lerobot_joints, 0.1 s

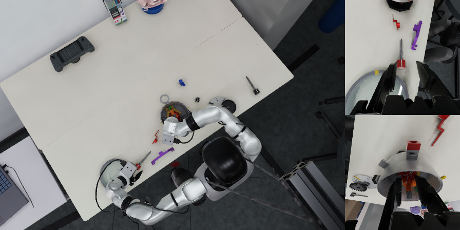R joints -113 -9 99 13 18 45 72, 276 36 84, 16 -18 -97, 75 66 0, 25. L joints -12 85 -28 29 -47 -22 -79, 197 284 58, 11 -68 -73, -95 -29 12, 40. Camera 76 163 1440, 17 -10 -98, -56 -83 -1
{"right_j1.pos": -113.4, "right_j2.pos": -8.8, "right_j3.pos": 98.6, "right_j4.pos": 13.3, "right_j5.pos": 17.6, "right_j6.pos": 44.8, "right_j7.pos": 71.7, "right_grip.pos": 30, "left_j1.pos": -11.6, "left_j2.pos": 85.2, "left_j3.pos": -27.6, "left_j4.pos": 29.3, "left_j5.pos": -46.9, "left_j6.pos": -21.9, "left_j7.pos": -79.4, "left_grip.pos": 49}

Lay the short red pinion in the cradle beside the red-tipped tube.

{"right_j1.pos": -113.2, "right_j2.pos": -8.7, "right_j3.pos": 98.9, "right_j4.pos": 13.5, "right_j5.pos": 17.3, "right_j6.pos": 45.2, "right_j7.pos": 71.4, "right_grip.pos": 17, "left_j1.pos": -9.9, "left_j2.pos": 86.7, "left_j3.pos": -26.8, "left_j4.pos": 31.1, "left_j5.pos": -45.2, "left_j6.pos": -26.0, "left_j7.pos": -77.1, "left_grip.pos": 48}
